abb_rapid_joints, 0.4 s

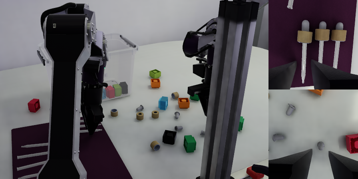R joints 20 93 48 -45 0 21, 234 -208 48, 0 0 -100, -2 -100 0, 28. L joints -28 126 88 -54 -7 -111, 355 115 18, 2 12 -99, 99 -14 0, 24. Camera -355 355 518, 79 -42 -46, -47 -88 0
T_ROB_R: MoveAbsJ [19.8,92.5,48.2,-45.0,0.0,20.5], vmax, fine, tool0;
T_ROB_R: g_MoveTo 27.7;
T_ROB_L: MoveAbsJ [-28.2,126.3,88.2,-54.2,-6.5,-111.2], vmax, fine, tool0;
T_ROB_L: g_MoveTo 23.8;

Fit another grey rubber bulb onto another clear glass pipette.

T_ROB_R: g_MoveTo 26.7;
T_ROB_L: MoveAbsJ [-26.9,122.6,89.8,-59.2,-6.2,-106.2], vmax, fine, tool0;
T_ROB_L: g_MoveTo 23.6;
